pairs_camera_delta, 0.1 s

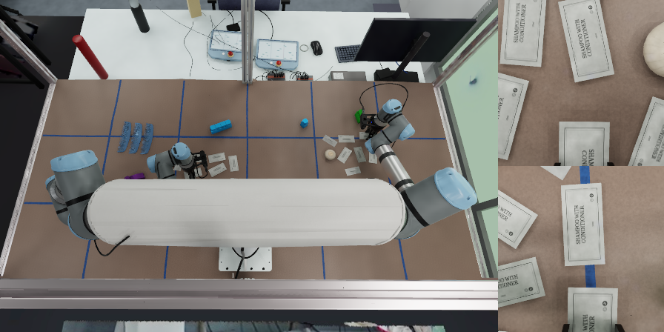R 681 -176 1692, -2 35 94, 8 -93 35, 45. L -306 39 1600, 0 35 94, 28 90 -33, 45. Camera 1564, 1 -35 -94

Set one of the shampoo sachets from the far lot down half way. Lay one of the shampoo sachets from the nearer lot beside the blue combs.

R: position x=-8 y=+0 z=-4 rotation rx=-0.1 ry=+0.5 rz=+1.2 grip=-21 | L: position x=-2 y=-2 z=+2 rotation rx=+0.0 ry=-0.3 rz=-1.0 grip=-21
